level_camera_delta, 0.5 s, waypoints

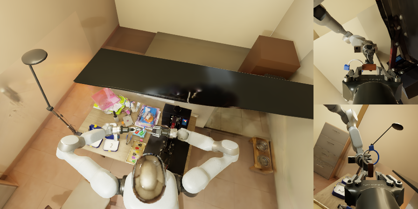R -69 1122 520, -99 -1 15, 14 -45 88, 29. L -91 1118 521, 100 -6 0, 6 89 44, 43. Camera 1455, 1 83 56, 100 -1 0

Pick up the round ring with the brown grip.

R489499503500500500501 L500500500500500500488
